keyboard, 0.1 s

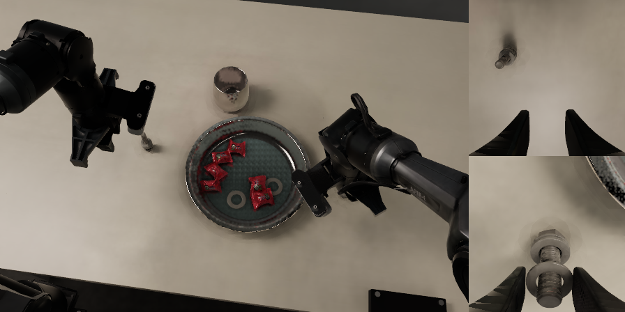R 206 682 268, 26 96 11, -45 2 89, 35. L -207 609 317, 0 100 -1, -17 -1 -99, 27. Camera 741, 0 91 42, 100 0 0

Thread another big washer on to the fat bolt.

R> d1 f4 x7 L> x1
